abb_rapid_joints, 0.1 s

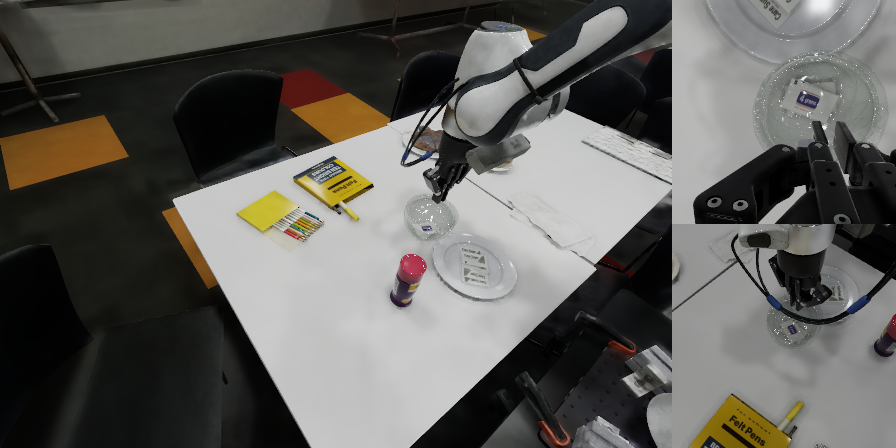R joints 1 21 -5 -125 2 146 0, 555 -33 125, -1 0 -100, 9 100 0, 14. Camera 249 528 618, 53 -45 -72, -59 -80 7
MoveAbsJ [1.2,21.3,-4.6,-125.2,1.6,146.0,-0.5], vmax, fine, tool0;
g_MoveTo 13.9;

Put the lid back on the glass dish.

MoveAbsJ [1.2,22.7,-4.4,-125.3,1.9,147.8,-0.6], vmax, fine, tool0;
g_MoveTo 0.0;
